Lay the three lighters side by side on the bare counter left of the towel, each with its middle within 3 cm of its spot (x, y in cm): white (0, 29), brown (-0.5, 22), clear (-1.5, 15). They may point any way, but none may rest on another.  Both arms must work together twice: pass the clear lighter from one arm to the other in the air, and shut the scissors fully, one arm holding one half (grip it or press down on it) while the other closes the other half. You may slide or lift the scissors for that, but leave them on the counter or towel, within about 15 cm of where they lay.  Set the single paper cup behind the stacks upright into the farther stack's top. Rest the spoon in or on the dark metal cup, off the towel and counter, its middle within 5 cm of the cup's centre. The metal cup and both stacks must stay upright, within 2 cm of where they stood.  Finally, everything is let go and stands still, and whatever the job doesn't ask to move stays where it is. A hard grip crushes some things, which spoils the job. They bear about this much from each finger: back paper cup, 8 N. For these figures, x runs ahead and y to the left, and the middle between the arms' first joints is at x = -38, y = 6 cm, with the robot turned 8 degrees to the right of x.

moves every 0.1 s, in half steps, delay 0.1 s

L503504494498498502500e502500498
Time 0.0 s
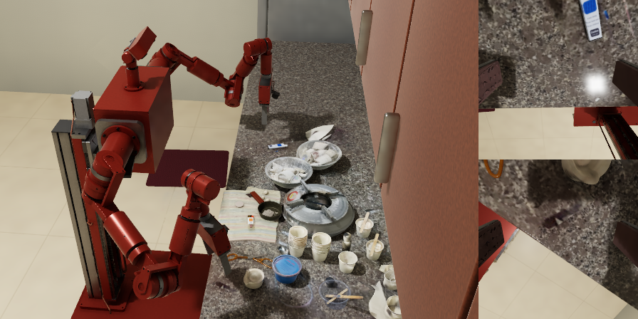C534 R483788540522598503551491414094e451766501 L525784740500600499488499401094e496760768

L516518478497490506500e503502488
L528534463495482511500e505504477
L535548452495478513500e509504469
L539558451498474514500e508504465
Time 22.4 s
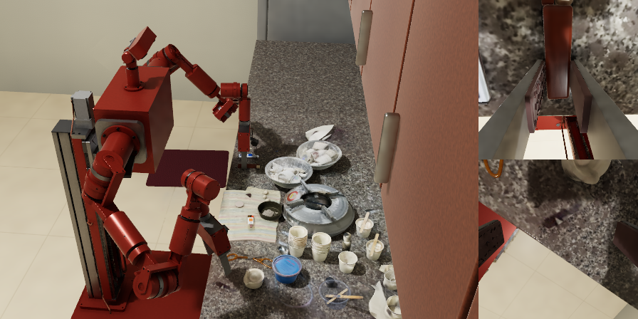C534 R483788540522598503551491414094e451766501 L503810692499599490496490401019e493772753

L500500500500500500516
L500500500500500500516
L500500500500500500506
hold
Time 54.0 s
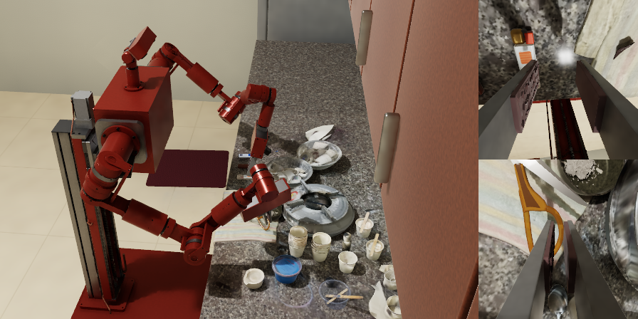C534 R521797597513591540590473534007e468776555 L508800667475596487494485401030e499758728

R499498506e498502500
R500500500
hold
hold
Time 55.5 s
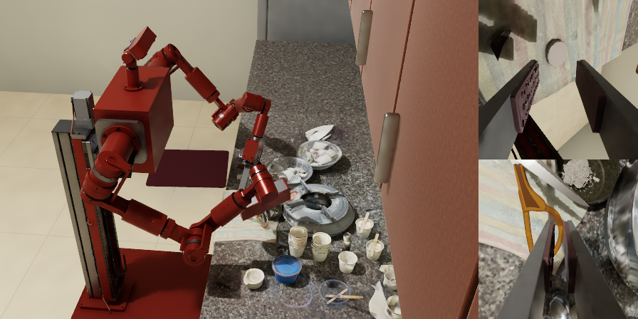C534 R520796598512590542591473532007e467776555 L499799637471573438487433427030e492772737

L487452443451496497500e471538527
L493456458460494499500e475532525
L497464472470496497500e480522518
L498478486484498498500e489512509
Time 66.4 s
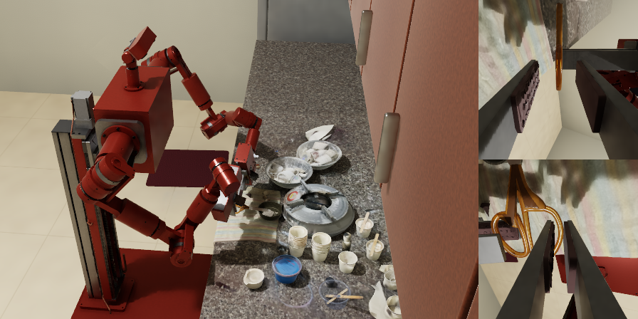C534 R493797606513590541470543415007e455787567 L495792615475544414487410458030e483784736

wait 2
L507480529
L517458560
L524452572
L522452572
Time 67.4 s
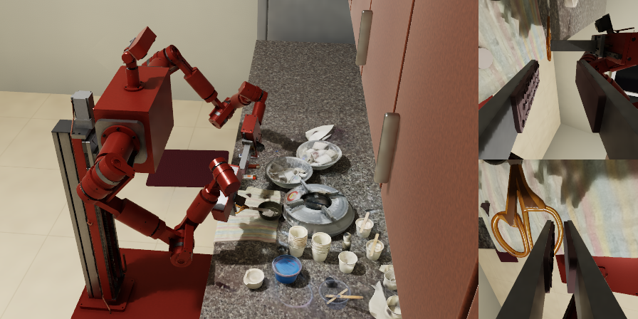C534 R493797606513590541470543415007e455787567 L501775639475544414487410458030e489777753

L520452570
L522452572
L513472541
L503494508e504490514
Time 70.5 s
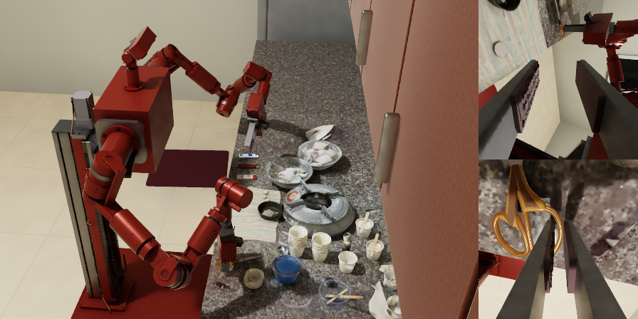C534 R487808553500600499516499401007e456769509 L505765653475544414487410458030e492770764

R498506500
R500504500
R500504500
R500504500e497514510
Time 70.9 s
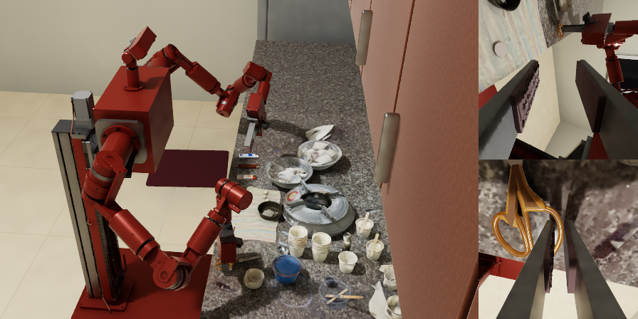C534 R487809553500600500516500401007e456771510 L505765653475544414487410458030e492770764

R500506500e495516513
R498506502
R500504500
R500504500
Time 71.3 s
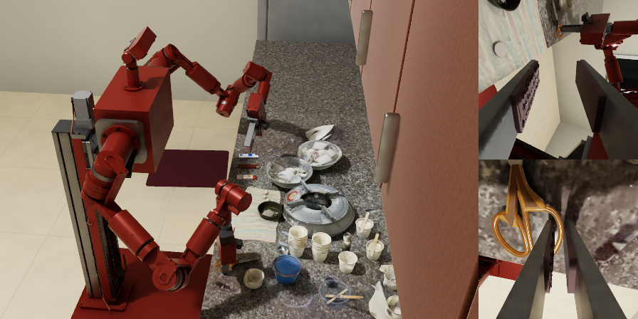C534 R487810553500600499516499401007e455773511 L505765653475544414487410458030e492770764

R500506500
R500506500
hold
hold
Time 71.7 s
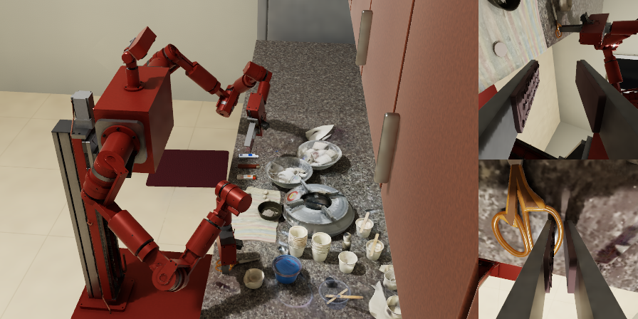C534 R487811553500600500516500401007e455773511 L505765653475544414487410458030e492770764

hold
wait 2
R500500500500502500514
R500502500500502500512
hold
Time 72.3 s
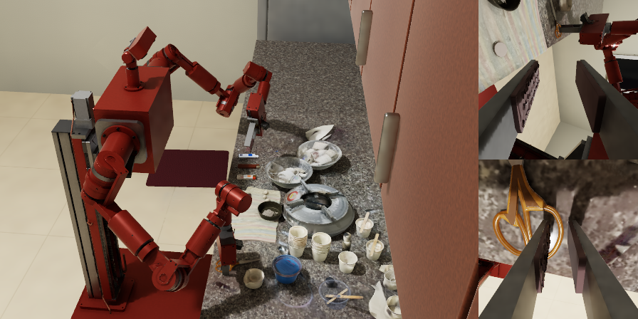C534 R487811553500600500516500401020e455773511 L505765653475544414487410458030e492770764

hold
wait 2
R500484500
R500470500
R526460513500516496500
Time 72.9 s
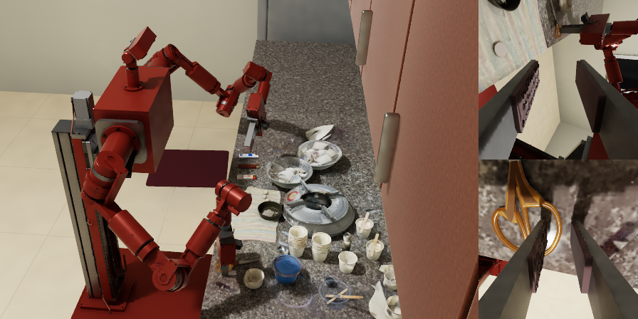C534 R486809553499600499516499401019e456773512 L505765653475544414487410458030e492770764

R551456526497532492500
R532474518497518494500
R507492505
hold
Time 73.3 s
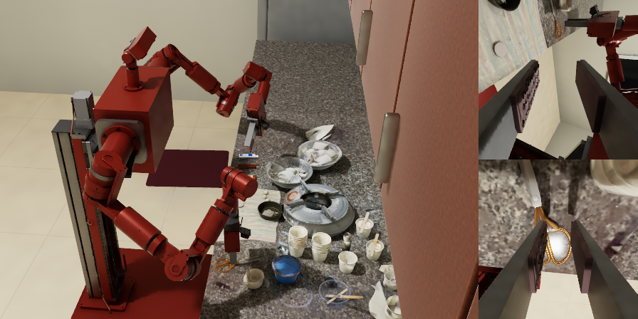C534 R493802557503600498501498400019e463769517 L505765653475544414487410458030e492770764

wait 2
R504500502500502500500e500500504
R519500508502508498500e505502511
R538498518503516494500e511504523
R553496526503524490500e516504536
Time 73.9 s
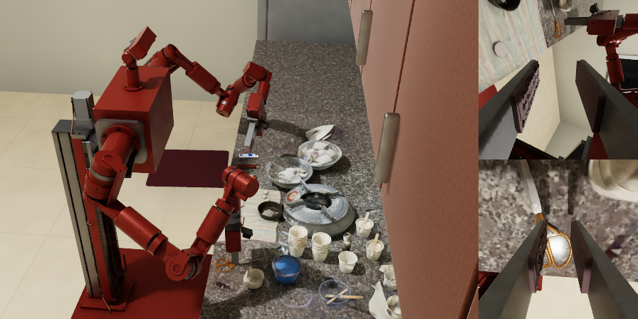C534 R497802558505600498495499400019e464769520 L505765653475544414487410458030e492770764

R562496531503532490500e519504546
R568496533503536490500e522504554
R572496534503538488500e521504562
R570498534503540490500e520504568
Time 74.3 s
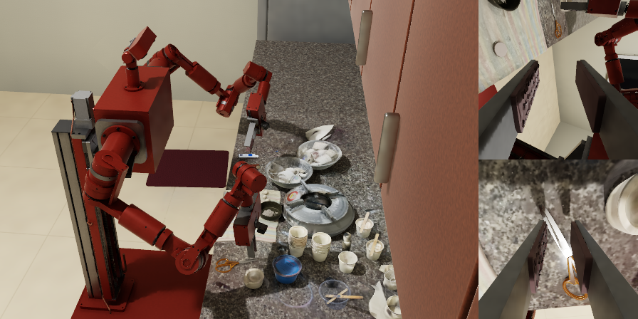C534 R510801564513599498472502404019e468770529 L505765653475544414487410458030e492770764

R566502533501542492500e518502572
R558506530497542492500e516500573
R547506527497538494500e512500573
R539508524496536496500e508498574
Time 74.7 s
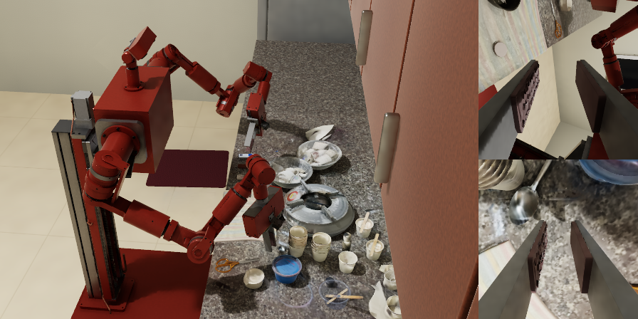C534 R525802571518598492441504420019e471770546 L505765653475544414487410458030e492770764

R529512523494534499500e506496570
R520510520492528499500e503496562
R512510517492524499500e500496552
R508508513494518499500e499498542
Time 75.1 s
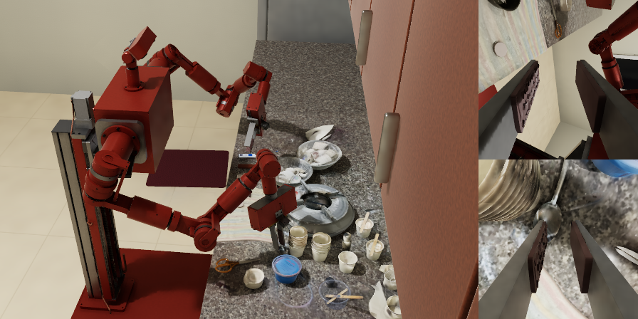C534 R529804574516597483425501434019e472770558 L505765653475544414487410458030e492770764

R505506509496512500500e498498532
R501504506496508500500e498498520
Re499500506
hold
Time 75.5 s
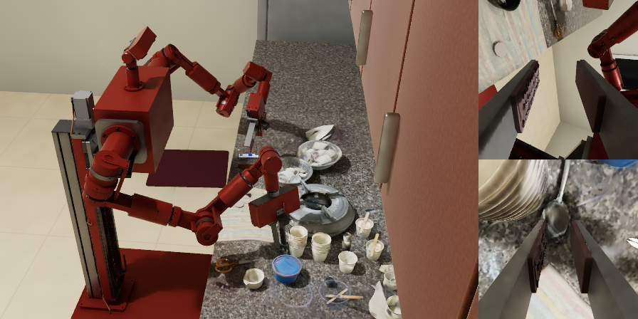C534 R530805576515597479420499440019e472769564 L505765653475544414487410458030e492770764

hold
hold
hold
R502504502500504500515
R502508502502506500515
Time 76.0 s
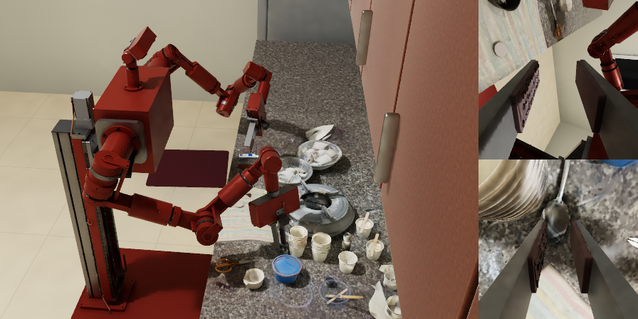C534 R530806576515597478419499441024e472769564 L505765653475544414487410458030e492770764

R502508502502506500500
R502506502
R502506502500504500500
R502506500500506500500
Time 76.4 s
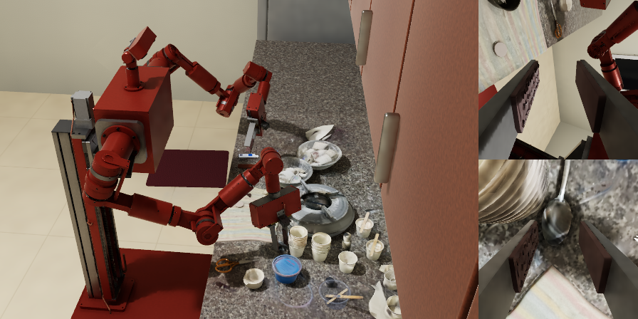C534 R531807576514597478417500444034e472770565 L505765653475544414487410458030e492770764

hold
R500502500
R500504500
R500504500
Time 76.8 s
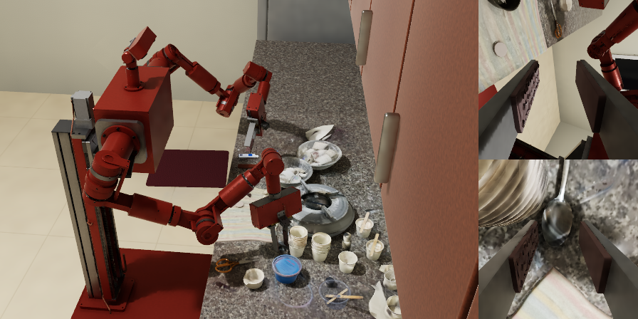C534 R531808576514597478416500446034e472770565 L505765653475544414487410458030e492770764

R502504500
R502504498
R500504498
R500506500
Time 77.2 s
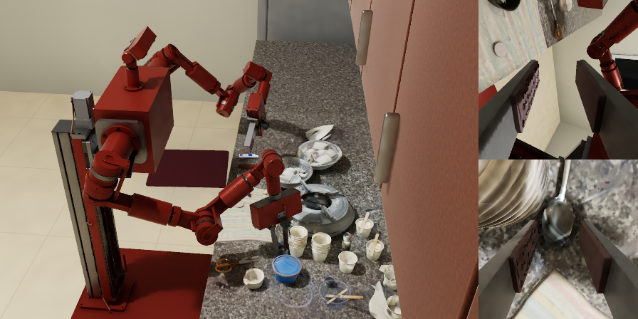C534 R531809576513597478416500446034e471770565 L505765653475544414487410458030e492770764

R502504500
R502504498
R500504498
R500504500
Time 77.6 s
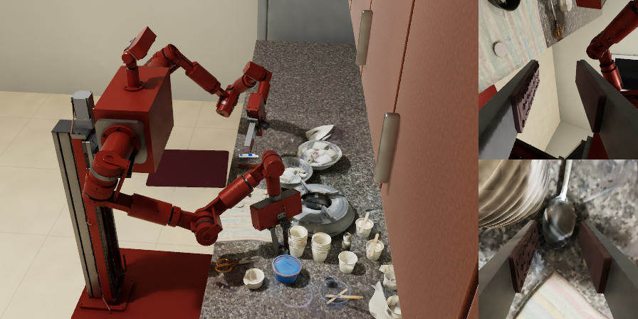C534 R531810576514597478416500446034e471770565 L505765653475544414487410458030e492770764

hold
hold
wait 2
R500500500500500500495
R500500500500500500495
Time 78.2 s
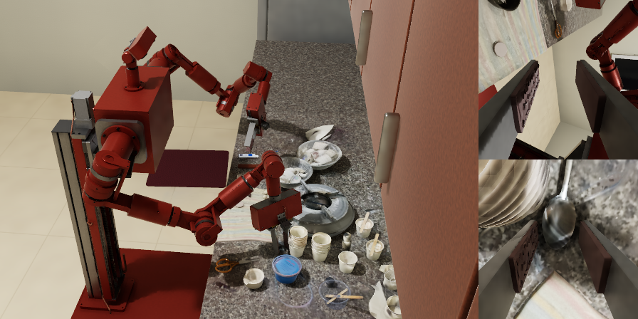C534 R531810576514597479416500446033e471771565 L505765653475544414487410458030e492770764

R500500500500500500490
R500500500500500500490
R500500500500500500490
R500500500500500500490
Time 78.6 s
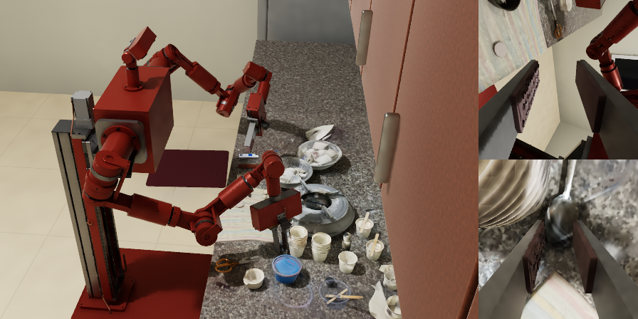C534 R531810576514597479416500446021e471771565 L505765653475544414487410458030e492770764

R500500500500500500491
R500500500500500500492
R500500498500500500494
R500500500500500500495
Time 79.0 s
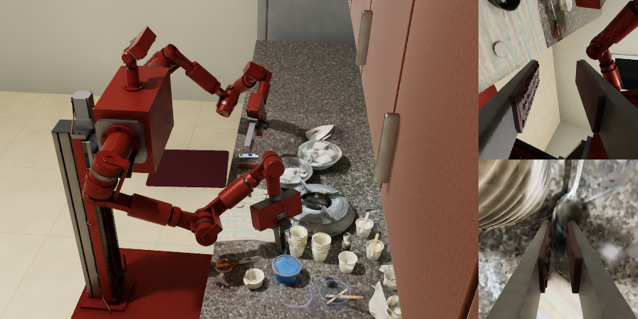C534 R531810576514597479416500446011e471771565 L505765653475544414487410458030e492770764

R500500500500500500495
R500502500500500500495
R500502500500500500495
R490498501500486500505
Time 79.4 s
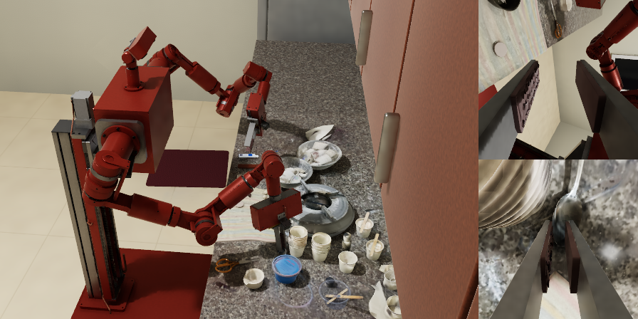C534 R532810576514597479416500446009e471771565 L505765653475544414487410458030e492770764

R482498502500472500500
R480500502500474500500
R482502500500478500500
R482502500500482500500
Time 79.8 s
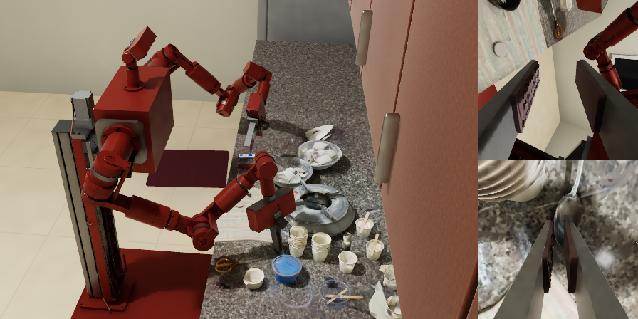C534 R529809577518597481427501432008e469774563 L505765653475544414487410458030e492770764

R488502501500488500500
R490502501498490502505
R486502500498488502500
R486502500500488500500
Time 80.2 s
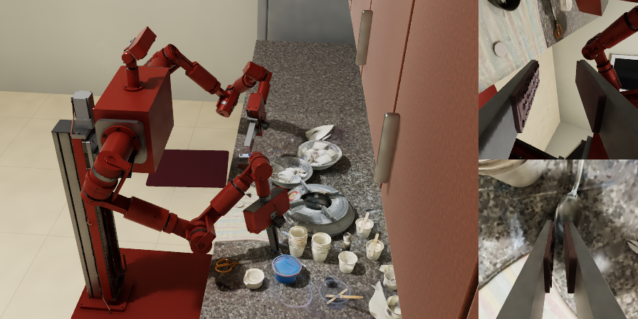C534 R526809577520596483435500424007e467776561 L505765653475544414487410458030e492770764

R488502499500490500500
R490502499500492500500
R490502499500492502500
R494502499
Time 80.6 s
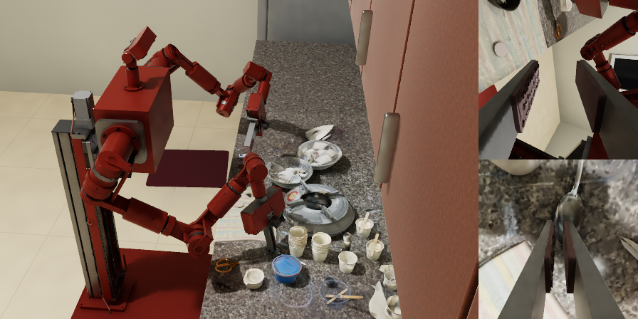C534 R524809577522596484440500420006e466778559 L505765653475544414487410458030e492770764

R494502499500496500500e491508507
R492502499500494500500e489510507
R492502499
R494502499500496500500
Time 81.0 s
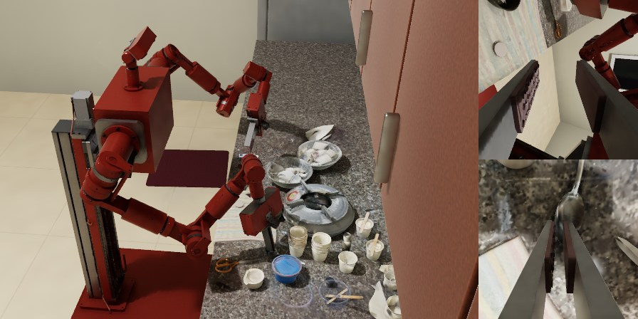C534 R523809577522596485443500418006e465779560 L505765653475544414487410458030e492770764

R494502501500494500500
R494502501
R494502499500496502505
R494502499
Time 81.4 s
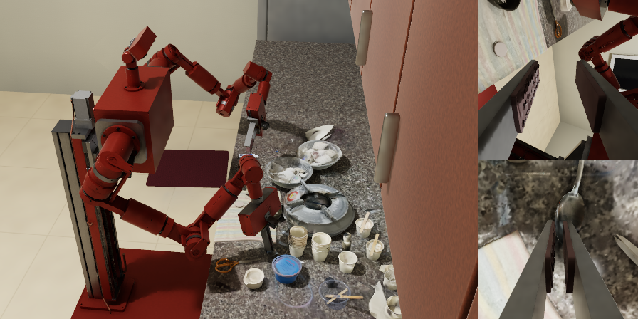C534 R522809577523596486446500416006e464780559 L505765653475544414487410458030e492770764

R494502499500496500500
R494502499500494500500
R492502499
R492502501500496502500
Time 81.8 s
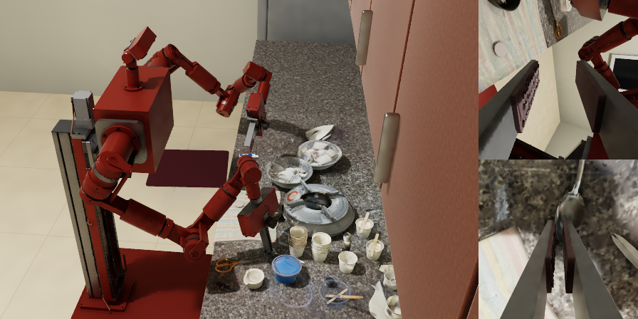C534 R521809577523596487448501414005e464781558 L505765653475544414487410458030e492770764

R494502501500494502500
R494502499
R496502498
hold
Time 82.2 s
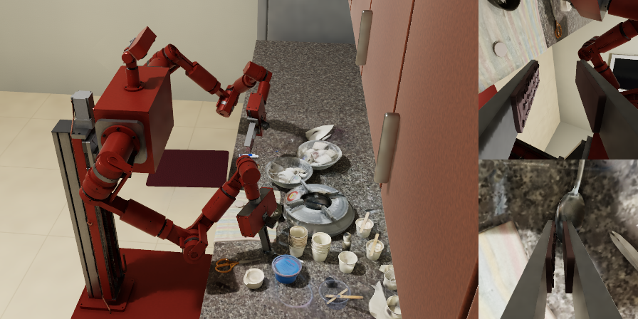C534 R520809577523596488451501413005e463781558 L505765653475544414487410458030e492770764

Re495504509
Re495504509
hold
hold
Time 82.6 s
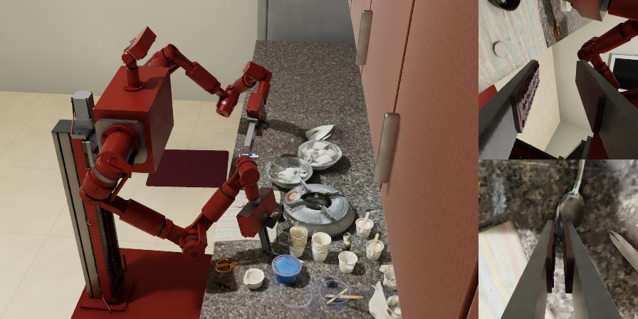C534 R520809577523596488451501413005e463781559 L505765653475544414487410458030e492770764

hold
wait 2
R498500500500498500514
R498498500500498500513
R505486491500508500500
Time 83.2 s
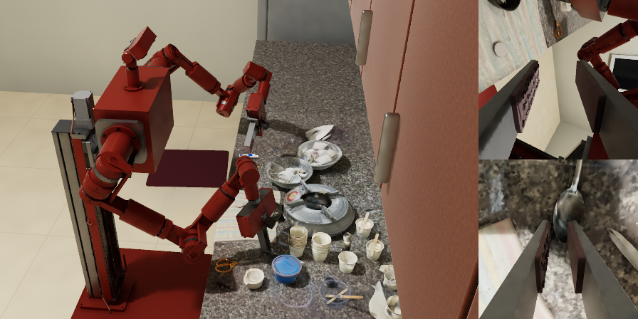C534 R519810577522597488451500413016e463781559 L505765653475544414487410458030e492770764

R512474485500516500500
R514482484500510500500
R513494486500504500500
R513498488500504500500
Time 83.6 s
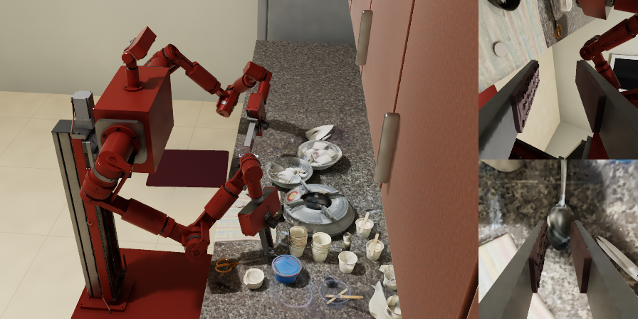C534 R521807574521597486445499417018e465779558 L505765653475544414487410458030e492770764

R511498491500504498500
R509498491
R509498491500504500500
R507498491
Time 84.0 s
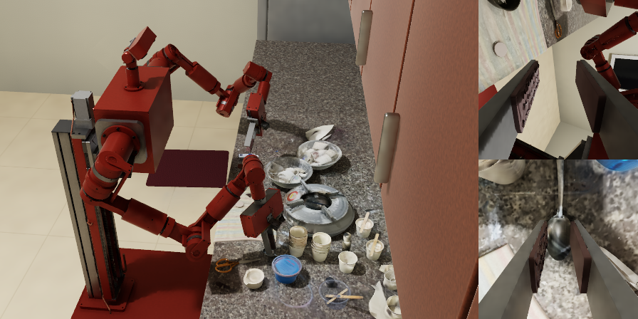C534 R523807571520597485442499418018e466778558 L505765653475544414487410458030e492770764

R507496493e499498510
R505498493500502500500e499500512
R506500495
R506498495
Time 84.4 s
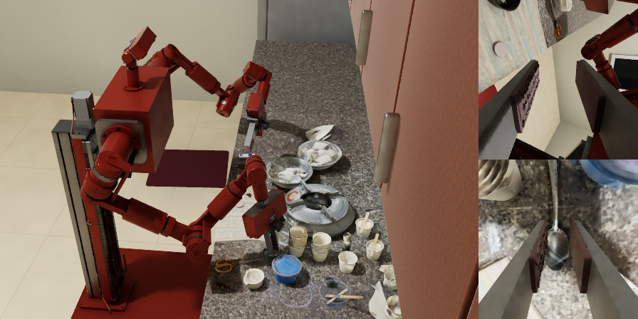C534 R525806569520597484441499419018e466778558 L505765653475544414487410458030e492770764

R506498497500502500500
R504498498
R504498498
R504498496
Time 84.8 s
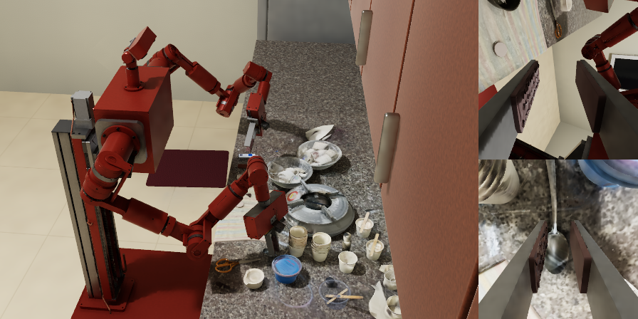C534 R525807569519597484440499420018e467777558 L505765653475544414487410458030e492770764

R504498496500502498500
R504500496
R504500498
R504498498
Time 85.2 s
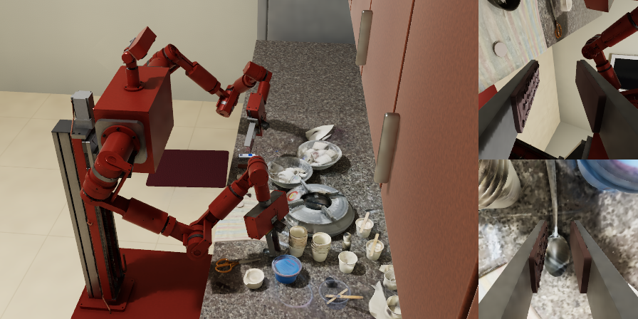C534 R526806568520597484439500420018e467777558 L505765653475544414487410458030e492770764

R504498496500502500500
R504498496e499498510
R504498498e499500512
R504500498
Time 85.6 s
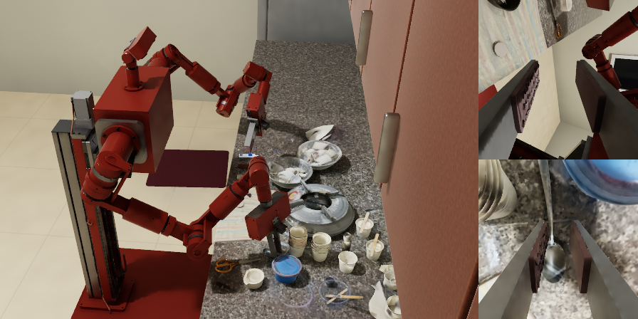C534 R527806567520597483438499422018e467777559 L505765653475544414487410458030e492770764

hold
hold
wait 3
R502502502
R504506502498496498500
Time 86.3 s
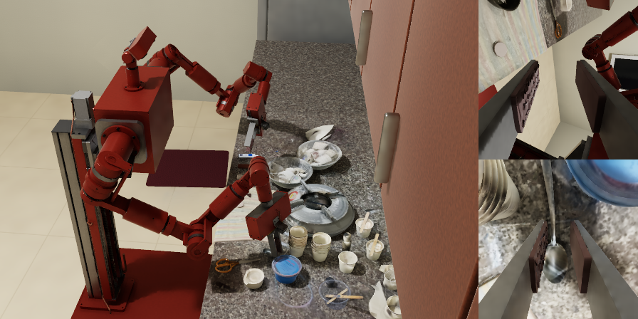C534 R527806567520597484438500421018e467777559 L505765653475544414487410458030e492770764

R504506502498494496500
R504506502
R504506502498496498500
R502506502
